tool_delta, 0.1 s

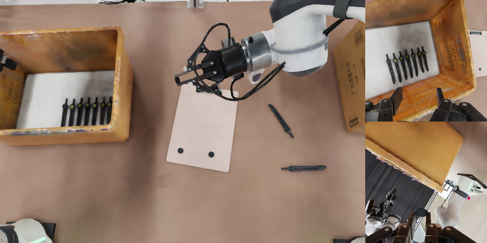R -37 566 316, -95 17 -26, 31 53 -79, 20. L -465 496 327, 39 92 1, 91 -38 -19, 57. Camera 853, -5 94 33, 100 6 0

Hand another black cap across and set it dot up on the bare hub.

R485449493522461478480 L533586517464508521499
